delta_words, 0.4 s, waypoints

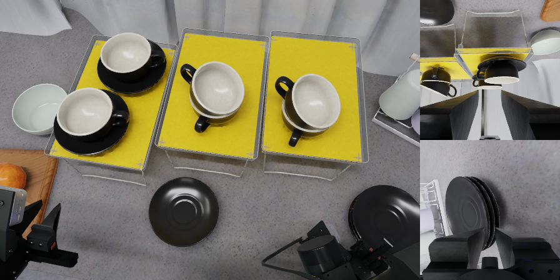R 288 685 83, 57 68 46, -52 73 -44, 16. L -252 491 122, 15 57 81, -98 -1 19, 28. Camera 752, -2 90 43, 100 2 0

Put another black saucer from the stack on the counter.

R right 21 down 18 away 23 tipaway 1 close 1 L right 0
